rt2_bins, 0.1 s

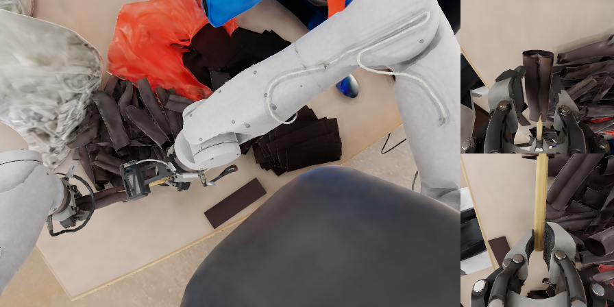R 391 13 123, 16 40 -90, 93 -36 0, 11. L 468 199 124, 0 1 -100, 92 -40 0, 28. Camera 184 15 989, 18 -15 -97, -64 -77 0

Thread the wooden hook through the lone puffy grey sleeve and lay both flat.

0 131 134 128 128 128 128 255 128 128 128 128 128 128 255
